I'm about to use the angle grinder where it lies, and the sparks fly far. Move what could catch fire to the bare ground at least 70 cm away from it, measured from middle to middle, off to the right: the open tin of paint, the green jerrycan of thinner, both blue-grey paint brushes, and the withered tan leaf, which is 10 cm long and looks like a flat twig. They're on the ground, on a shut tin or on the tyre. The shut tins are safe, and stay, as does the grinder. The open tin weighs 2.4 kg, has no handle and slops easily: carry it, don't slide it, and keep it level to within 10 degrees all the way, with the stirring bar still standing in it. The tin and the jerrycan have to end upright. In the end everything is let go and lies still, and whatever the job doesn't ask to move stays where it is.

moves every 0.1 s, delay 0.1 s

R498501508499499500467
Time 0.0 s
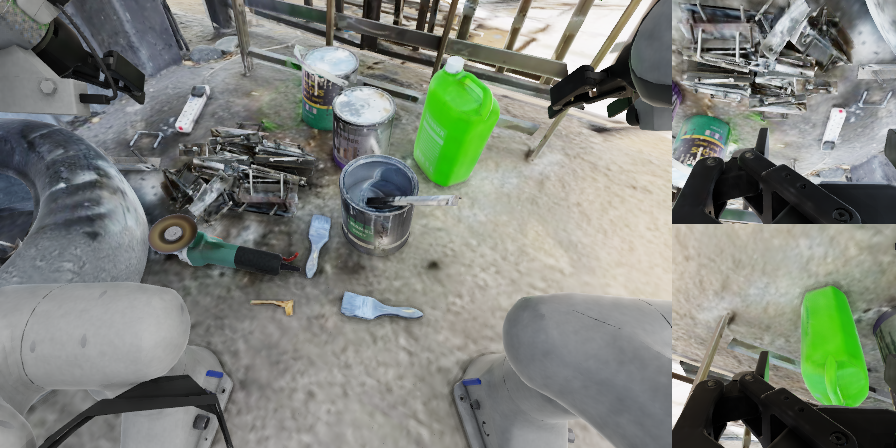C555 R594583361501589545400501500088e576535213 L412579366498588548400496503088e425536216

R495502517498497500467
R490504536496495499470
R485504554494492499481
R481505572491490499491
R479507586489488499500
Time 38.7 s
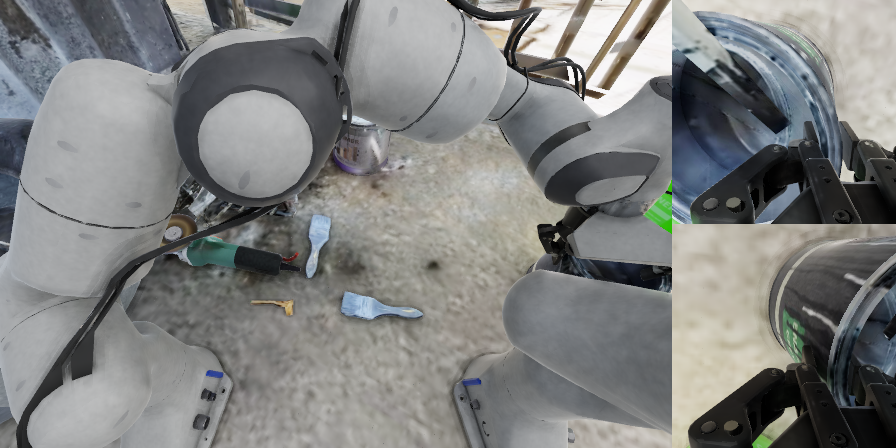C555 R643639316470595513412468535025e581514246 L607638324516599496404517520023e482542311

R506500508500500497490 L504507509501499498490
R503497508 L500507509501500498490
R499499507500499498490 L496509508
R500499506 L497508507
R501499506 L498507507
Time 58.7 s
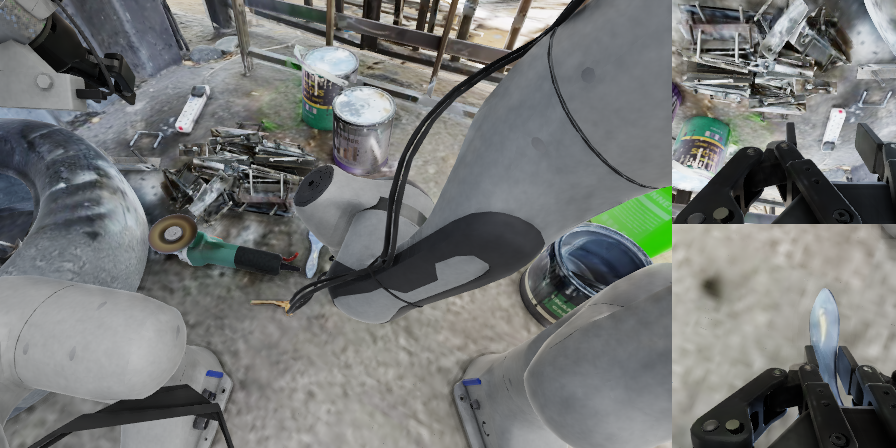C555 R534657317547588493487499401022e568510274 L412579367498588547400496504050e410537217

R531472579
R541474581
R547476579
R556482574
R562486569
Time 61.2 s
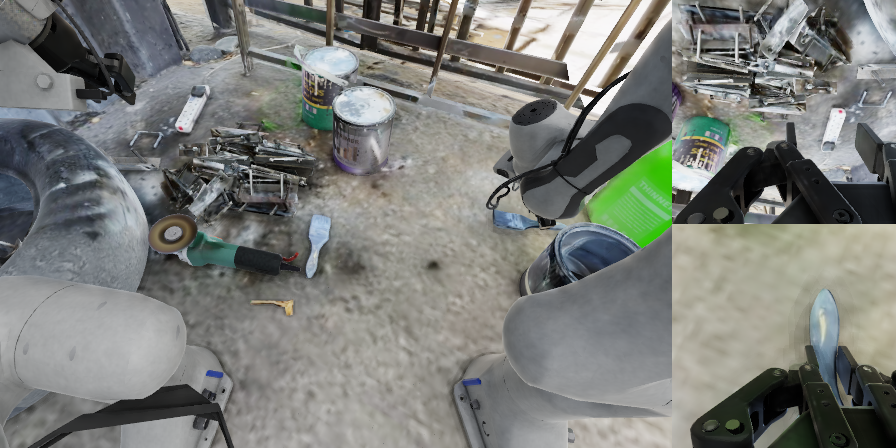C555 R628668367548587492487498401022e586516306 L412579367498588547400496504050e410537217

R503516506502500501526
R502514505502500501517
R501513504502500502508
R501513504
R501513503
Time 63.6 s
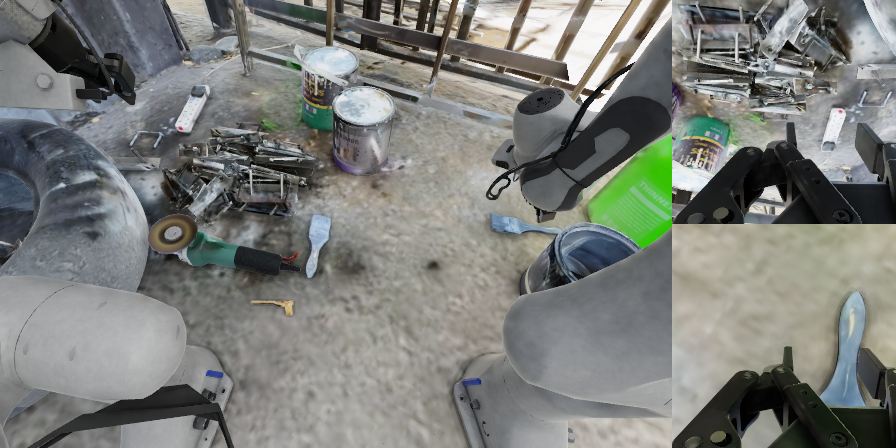C555 R624664375543590500503499400054e586516305 L412579367498588547400496504050e410537217

R418483520492476506500
R415490517491476505500
R416492515491476505500
R417492509491476504500
R416493504491476505500
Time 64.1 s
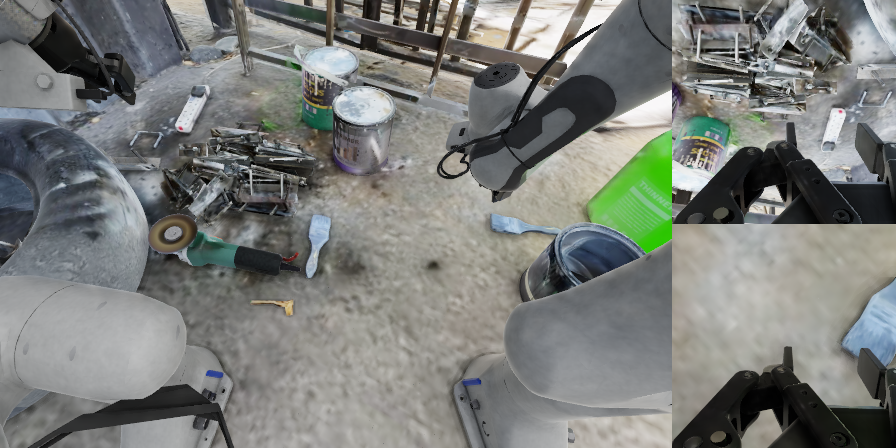C555 R593659386534594507533495406054e579514301 L412579367498588547400496504050e410537217

R415494495491477505500
R415495489491477504500
R415495484491477504500
R415495481491477504500
R415495480491477504500
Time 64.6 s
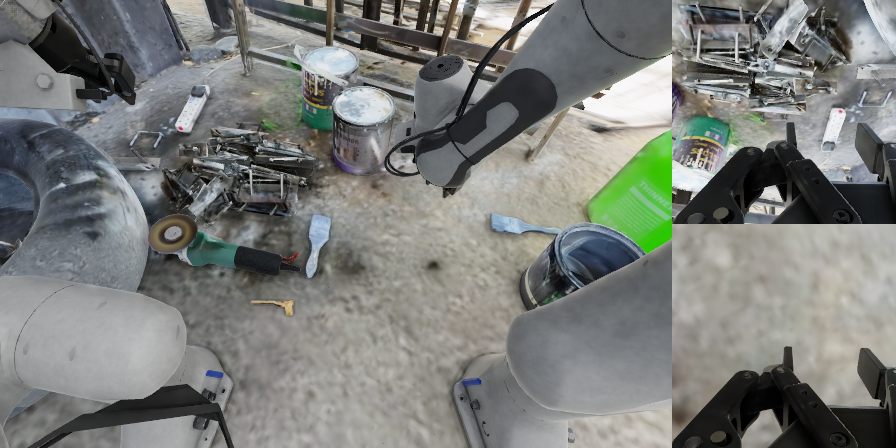C555 R560657386524596510559494420054e573514301 L412579367498588547400496504050e410537217

R415495479491477504500
R416495475491476504500
R417497472491476505500
R419498464490476505500
R422498458490475504500
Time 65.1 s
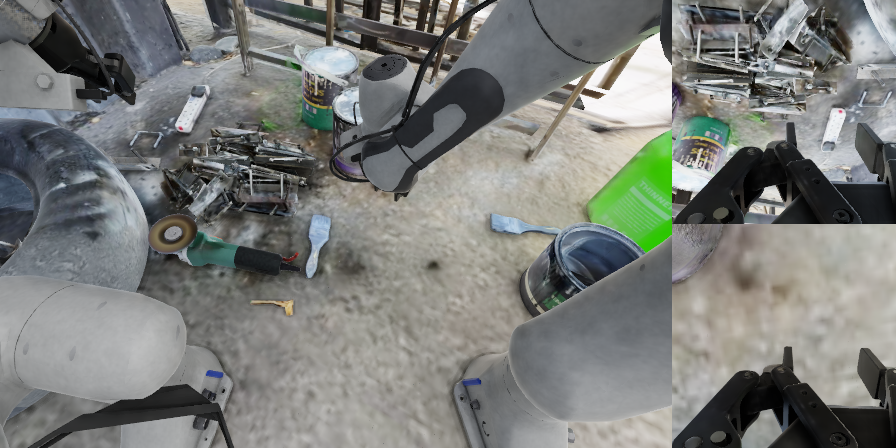C555 R531656381515598511579495438054e568514300 L412579367498588547400496504050e410537217

R426498449490475504500
R429498443491475504500
R435499438491476504500
R439500437492476504500
R451510445492479504500
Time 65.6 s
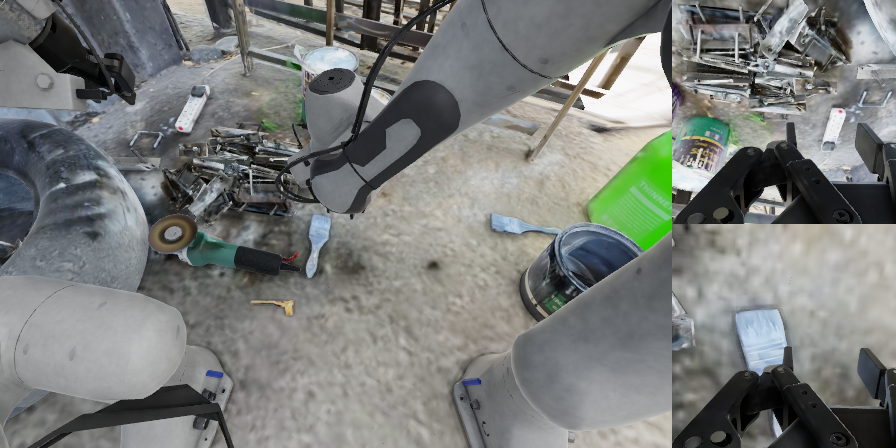C555 R500655364504600506595498468054e562515299 L412579367498588547400496504050e410537217

R460521452493482503500
R474533466494488502500
R483542476495493501500
R491539485497496501500
R495533491498498500500
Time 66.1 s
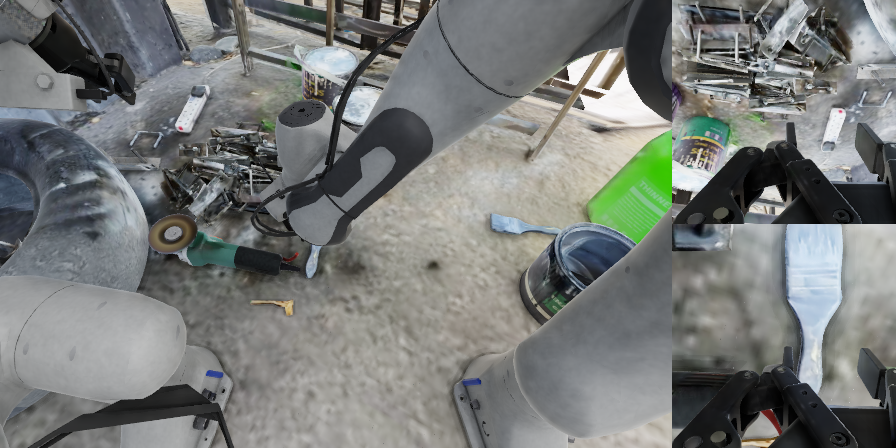C555 R487661351500600502599500484054e558517301 L412579367498588547400496504050e410537217

R497521494
R497510495
R497503496
R497500496
R498500495
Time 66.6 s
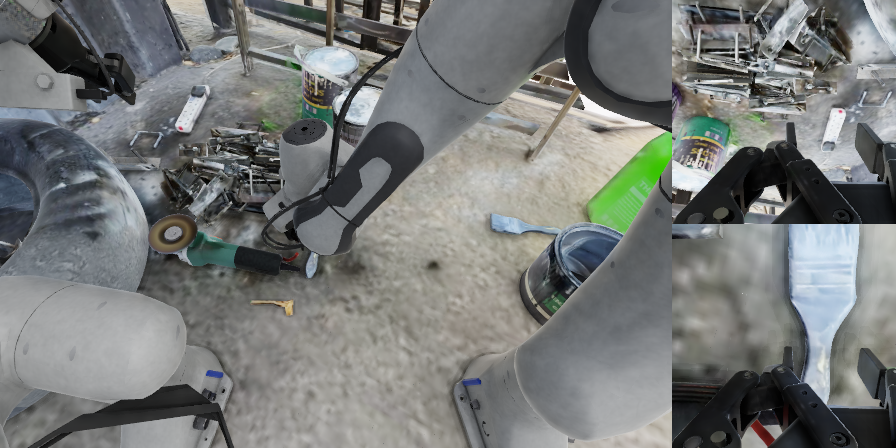C555 R487669350499600500599501485054e555520308 L412579367498588547400496504050e410537217

R499500495
R499500495
R499500495
R499500495
R500501495
R500501495
R500501495
R500500496
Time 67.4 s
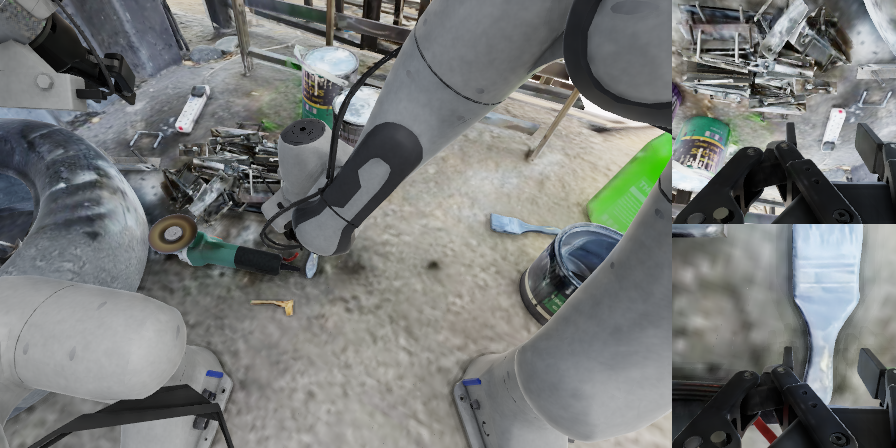C555 R486669350499600501599501485054e555520308 L412579367498588547400496504050e410537217

R501500496
R501500496
R501500496
R501500496
R501500496
R501500497
R502500497
R502500498
R503500499
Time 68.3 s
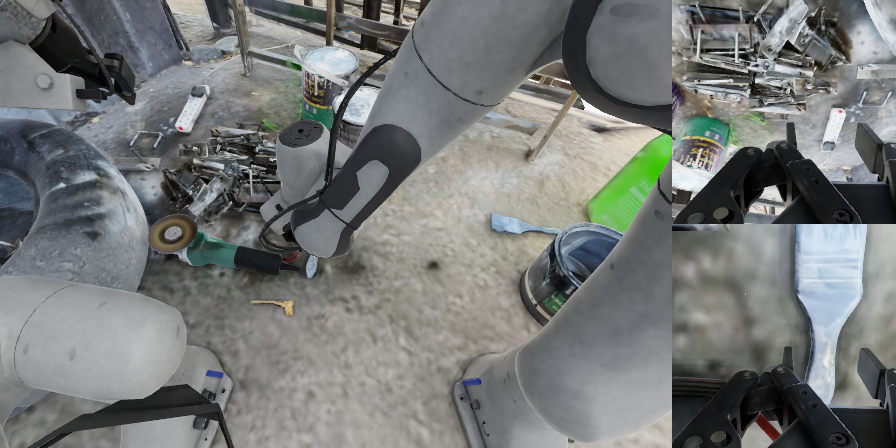C555 R486669349499600501599501485054e554520308 L412579367498588547400496504050e410537217

R503500499
R503500499
R503500499
R502500499
R502500499
R502500499
R503504500
R503509501
R503513501
R502516502
R499515503
R496514504
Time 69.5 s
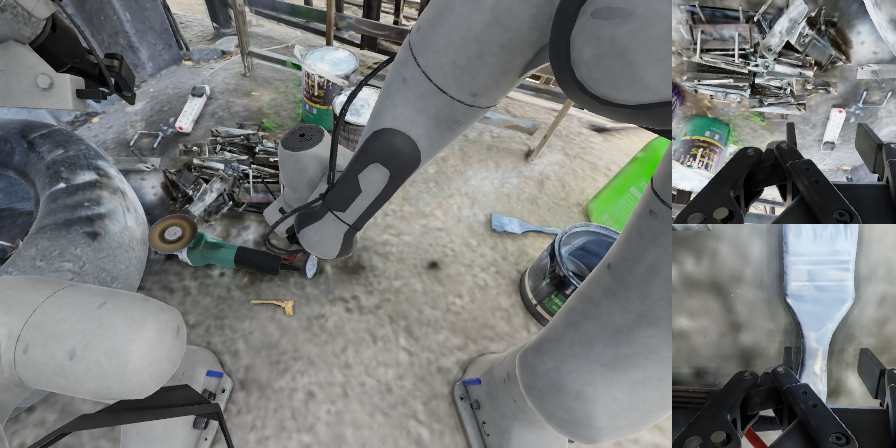C555 R488672349502600500599498485054e553521309 L412579367498588547400496504050e410537217

R494510504500500502460
R494506503500500502460
R494504503500500502460
R494502503500500502460
R495502502500500502470
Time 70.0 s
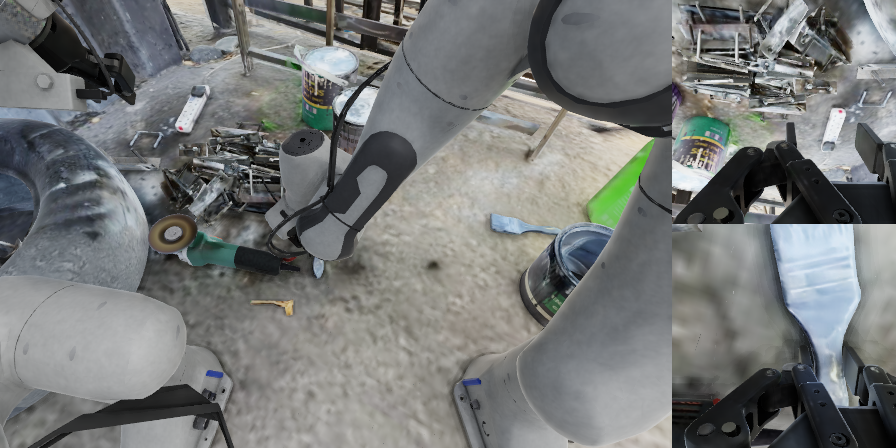C555 R488675349502600500599498485029e552523311 L412579367498588547400496504050e410537217

R495502502500500502473
R495502502500500502473
R495502502500500502473
R495493502
R495483502
R496469501
R498456500
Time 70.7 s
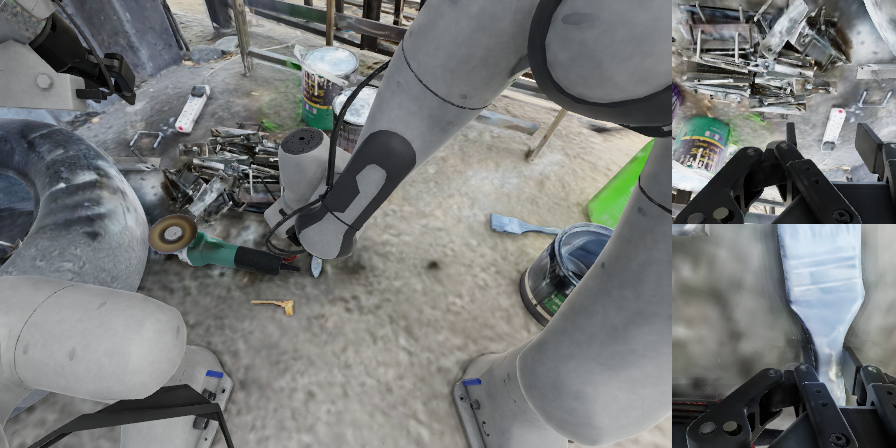C555 R487674350501600500599499485027e553522310 L412579367498588547400496504050e410537217

R502454499
R505457499
R506470497
R507482496
R508491495
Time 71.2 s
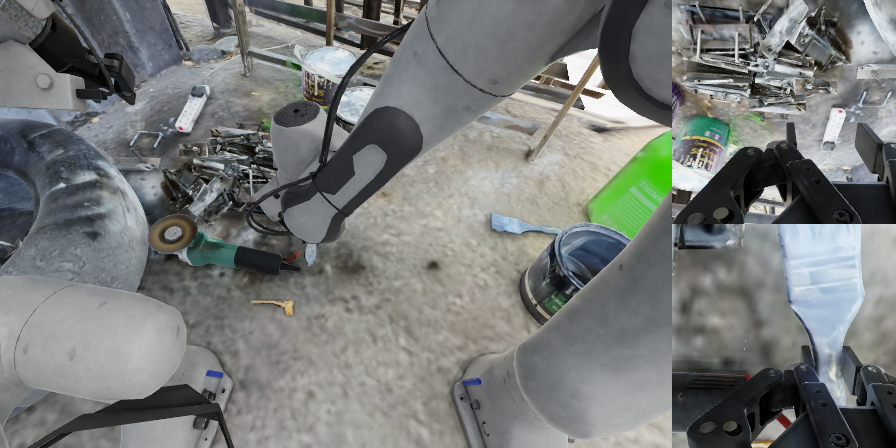C555 R485662351500600501599500484027e556518304 L412579367498588547400496504050e410537217

R508495494
R508495494
R507495494
R506494496
R505495497
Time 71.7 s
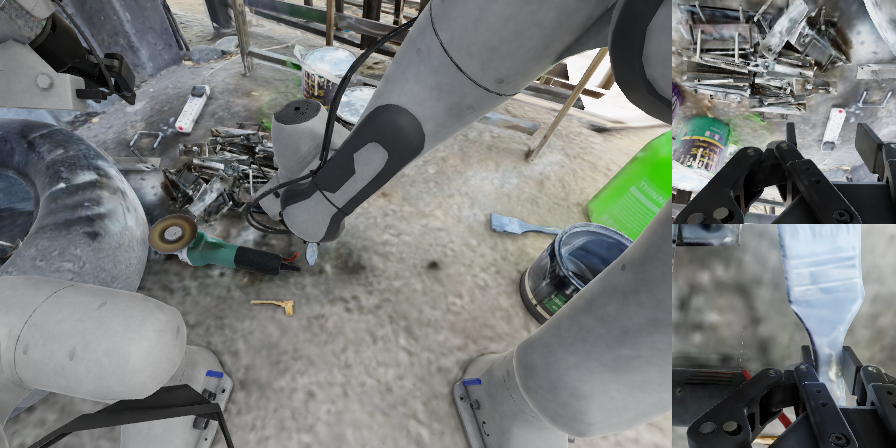C555 R485661351500600500599500485027e557517303 L412579367498588547400496504050e410537217

R505495497
R505495497
R505495497
R505495497
R505495497
R504495498
R503496499
R501497499
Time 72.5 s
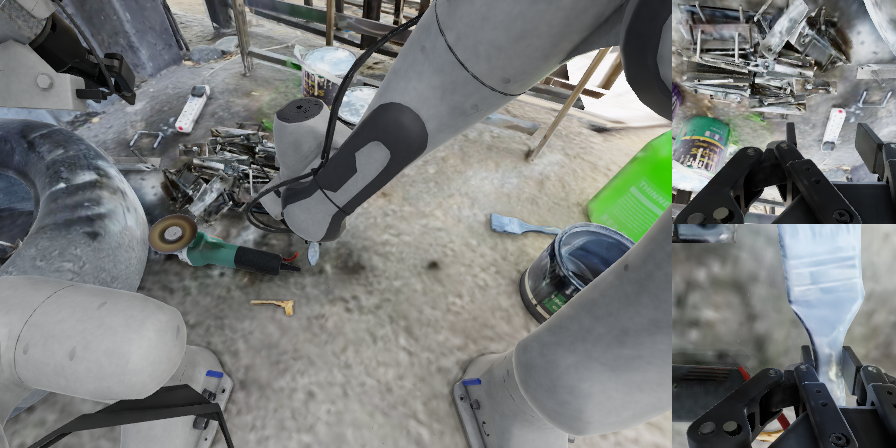C555 R487660350500600500599500485027e558517302 L412579367498588547400496504050e410537217

hold
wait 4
R508501503500502500490
R517501505500504500490
R536501510500509500490
R551501515501513500490
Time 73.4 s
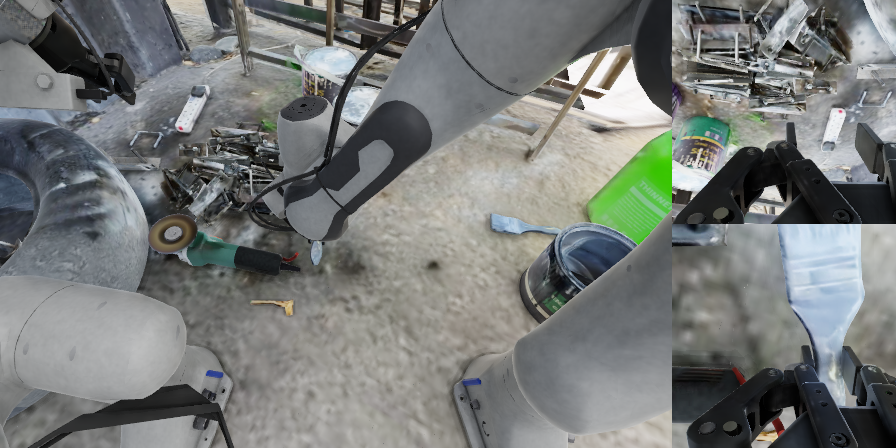C555 R489660350501600499598499483027e559516300 L412579367498588547400496504050e410537217

R567500520502518500490
R576500524503520501490
R582500525503522501490
R584499526503522501490
R583499525504523501490
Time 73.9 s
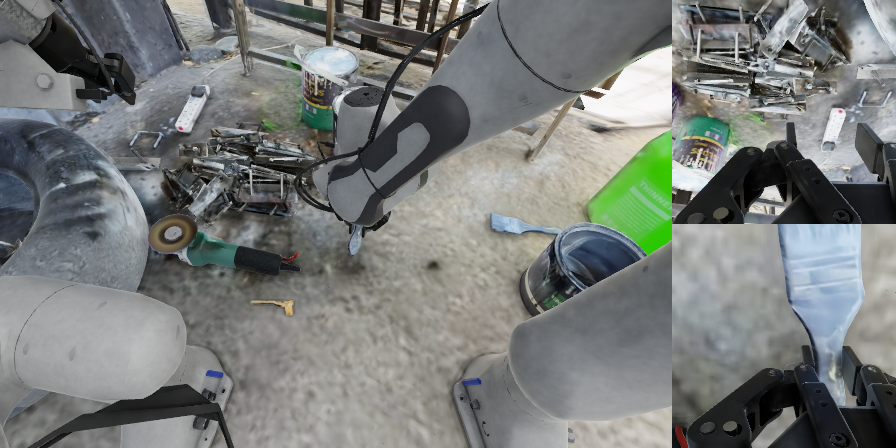C555 R515661357502600497592497460027e565513296 L412579367498588547400496504050e410537217

R582499525504523501490
R581500525504523501490
R581500525503522501490
R581501526503522501490
R581501527503522501490
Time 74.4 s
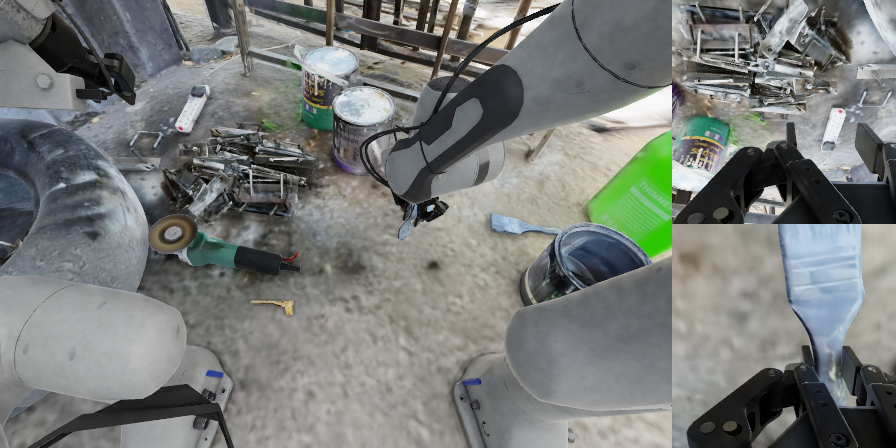C555 R548661366501600497576497435027e572511292 L412579367498588547400496504050e410537217

R581502528503523501490
R581502528503523500490
R581503529503523500490
R581504532502522500490
R582506534502522500490
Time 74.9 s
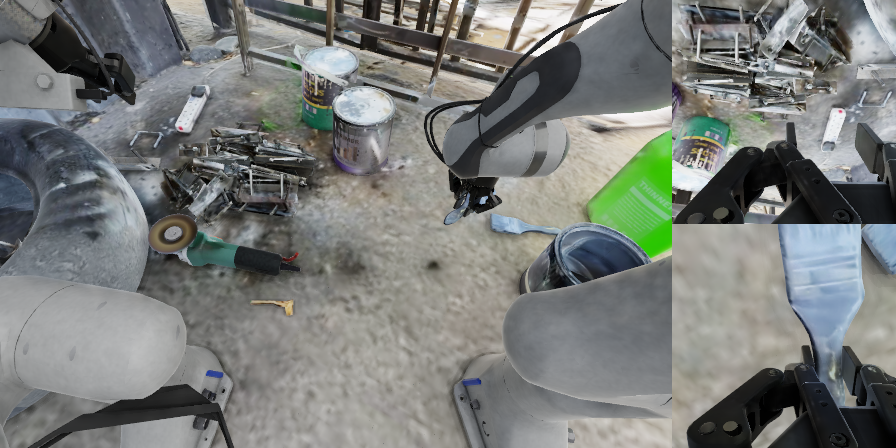C555 R579660373500600499552499415027e578512294 L412579367498588547400496504050e410537217

R583509534501522500490
R579511533500521500490
R575512531499520500490
R565513528498518500490
R559514526498517500490
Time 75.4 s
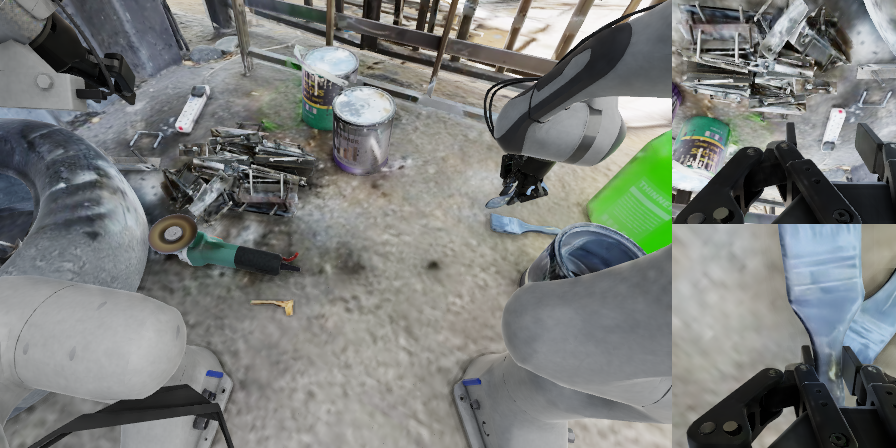C555 R608660381500600501527501404027e586514300 L412579367498588547400496504050e410537217

R547521523498514500490
R538527520498512499490
R527534515498508499490
R519538513498505499490
R514535512499504499490
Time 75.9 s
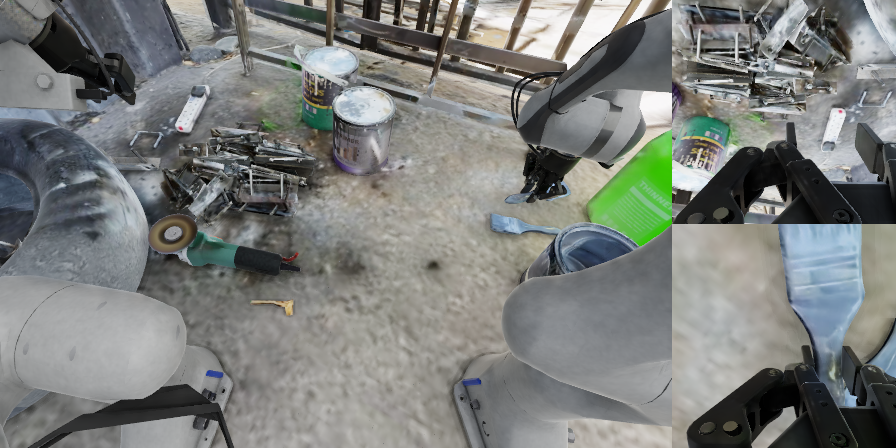C555 R622664385499600500515500401027e591518308 L412579367498588547400496504050e410537217

R511531511500503499490
R509523511501502498526
R508517510501501498526
R508512510501501498526
R507510509501501498518
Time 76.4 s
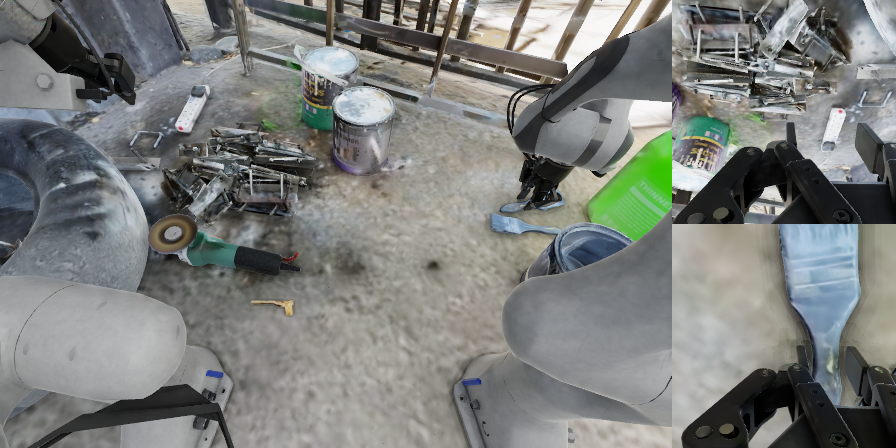C555 R624672386499600499513499401040e594522315 L412579367498588547400496504050e410537217

R507509509501501498508
R507509508
R506510507
R506510507
R506510507
R506510507
R506510507
R506509506
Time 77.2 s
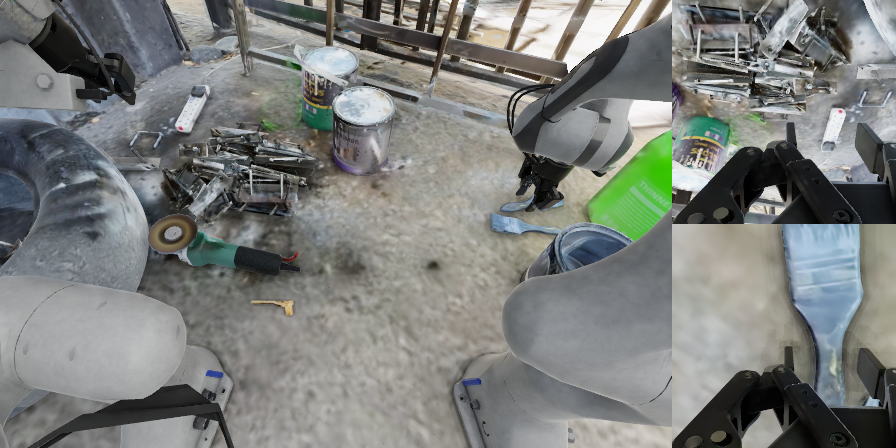C555 R624672387499600499513499401053e594522315 L412579367498588547400496504050e410537217

R505507505
R504504503
R503501501
hold
R501498499
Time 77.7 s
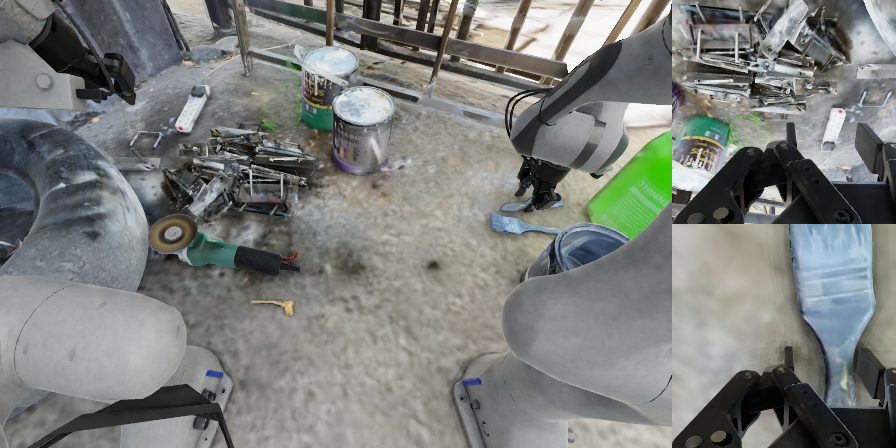C555 R625675389500600500512500401053e595524318 L412579367498588547400496504050e410537217

R500498499
R500498499
R499498499
R499498499
R500498499
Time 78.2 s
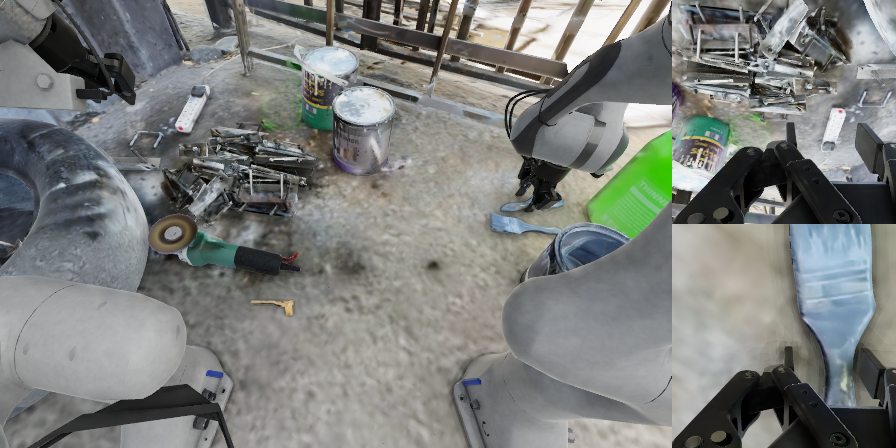C555 R626675389500600500512500401053e594524317 L412579367498588547400496504050e410537217

R500498499
R500498499
R499488499
R498479499
R487464500500501500509
R476451498500501501509
R450455497499501501507
R429464495
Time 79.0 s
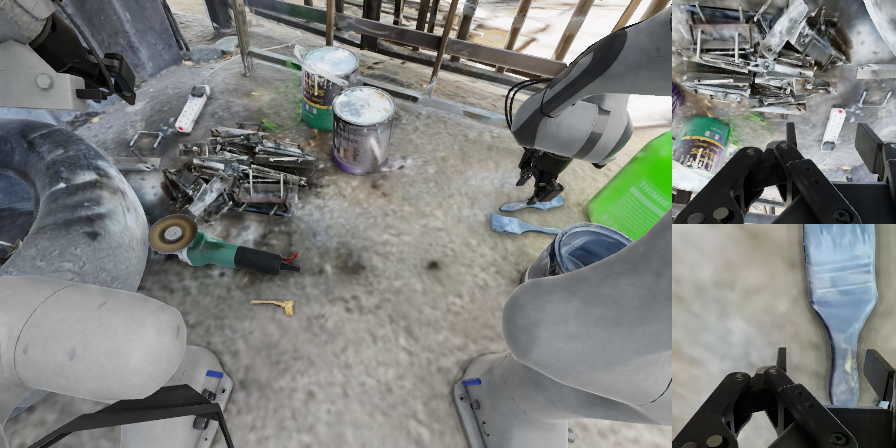C555 R623667392501600501511501401062e592521314 L412579367498588547400496504050e410537217

R412478493
R405488491498501501500
R406493486498502501500
R409494483498502501500
R413493477
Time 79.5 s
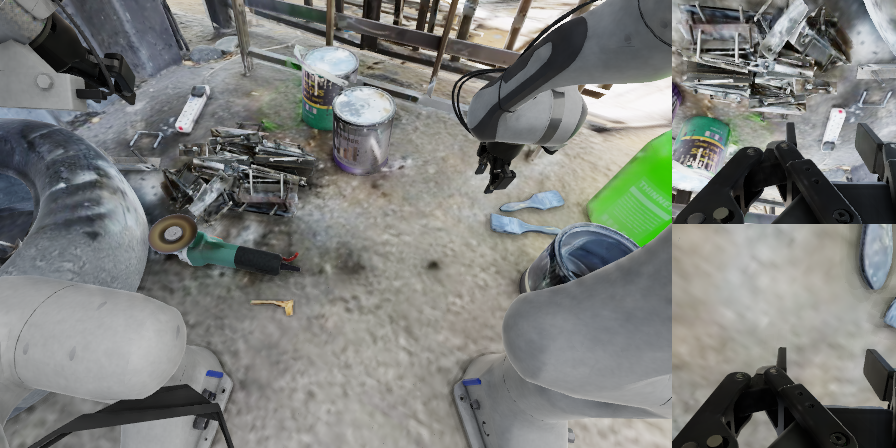C555 R591661394501600501510501400062e582516307 L412579367498588547400496504050e410537217

R415492473
R417492465499502500500
R419492460
R421492455
R424492453
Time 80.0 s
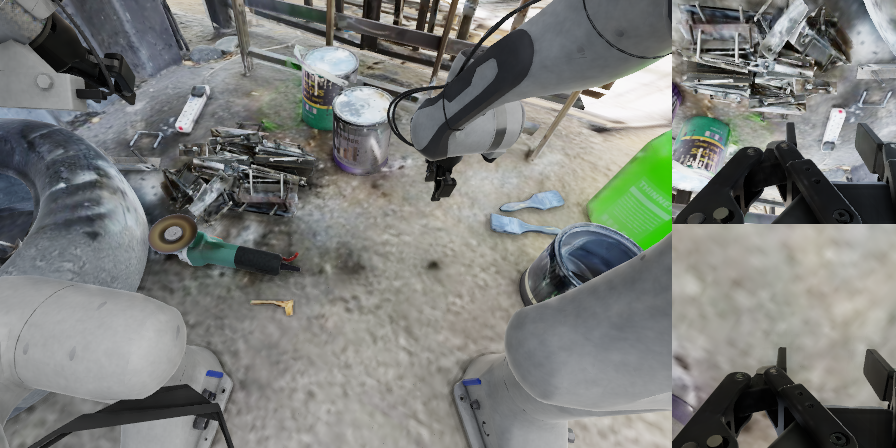C555 R557660386500600500508500400062e574515303 L412579367498588547400496504050e410537217

R425492452
R426492453500502499500
R427492453
R427493453
R430493450
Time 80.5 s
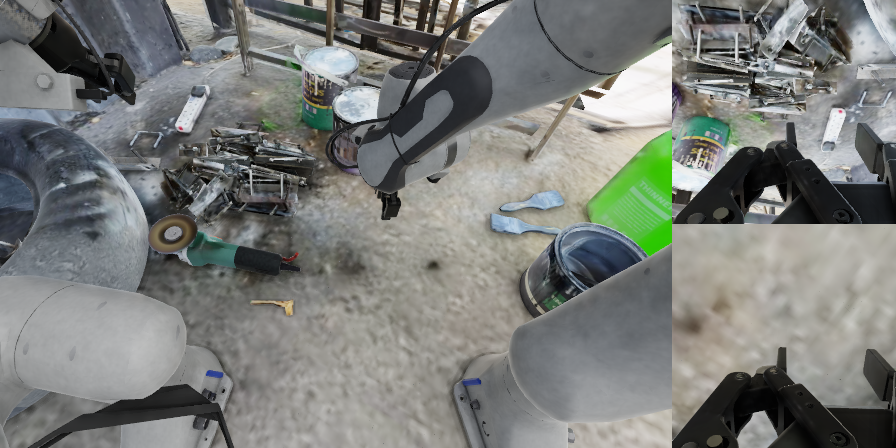C555 R525658370500600500507500400062e567513297 L412579367498588547400496504050e410537217

R432494447500502499500
R436493443
R439493440
R444492435
R448492432500502499500
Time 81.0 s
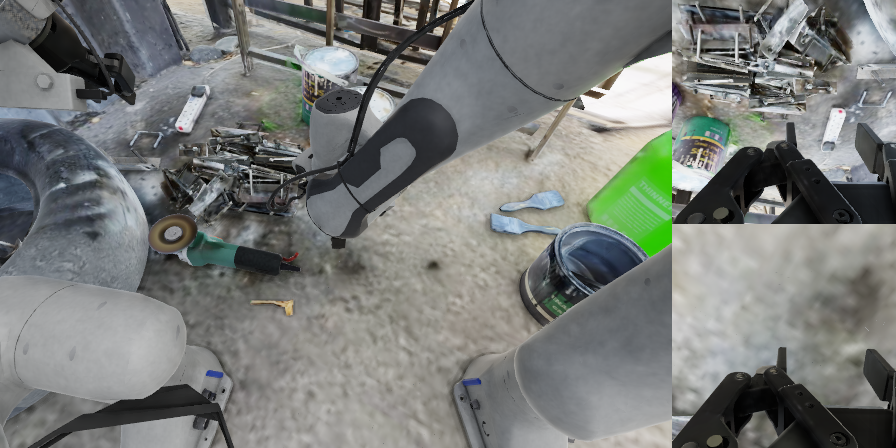C555 R497658349499600500505500400062e561513293 L412579367498588547400496504050e410537217

R454493430
R458494429
R466504438
R471514448
R481528465
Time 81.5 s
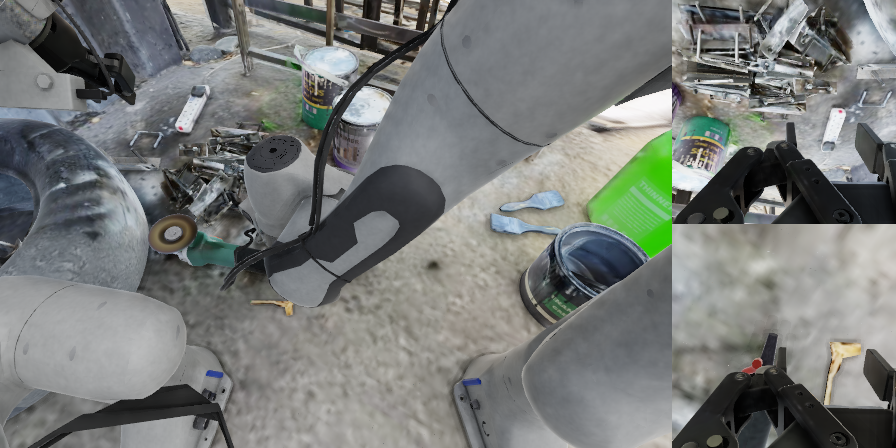C555 R478657323499600501504501400062e557513288 L412579367498588547400496504050e410537217

R486539478
R491540489498502499500
R494536496497502499500
R495524500
R495513501
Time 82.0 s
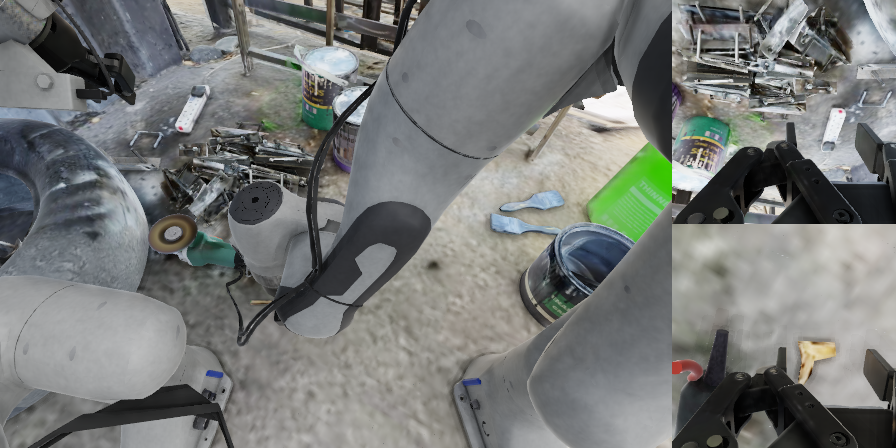C555 R475668315501600501503501400062e550517295 L412579367498588547400496504050e410537217

R495505501
R496501501
R498500500
hold
hold
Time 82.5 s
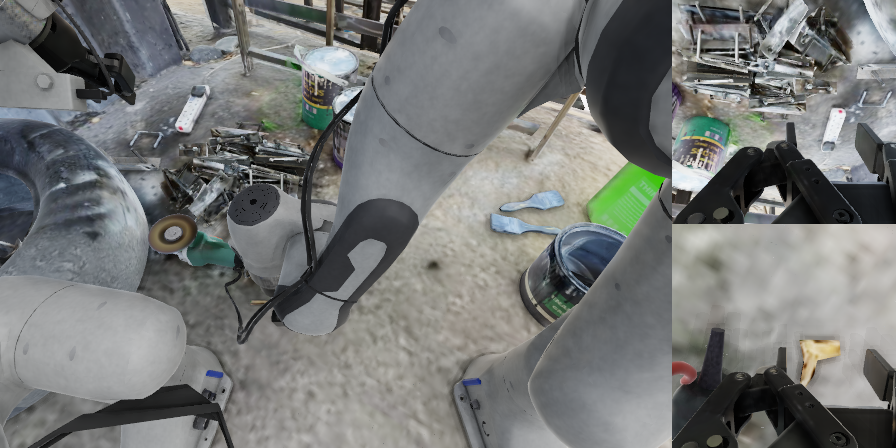C555 R474670315500600500502500400062e548519298 L412579367498588547400496504050e410537217

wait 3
R501505500
R501510501500501500500
R501514501500502500500
R500516500500503501500
R498515500500503501500
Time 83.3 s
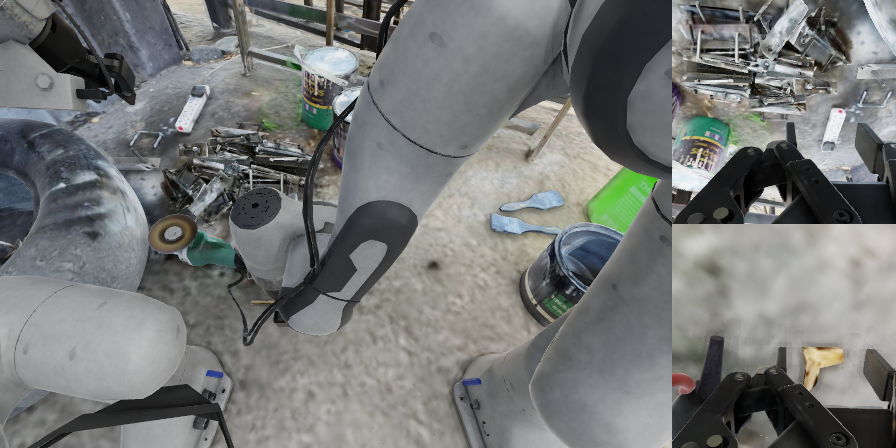C555 R475672316501600500501500400062e547520299 L412579367498588547400496504050e410537217

R498513499499503501500
R497508500499502501460
R497504500500501501460
R497502500500501501460
R499504497499500500460
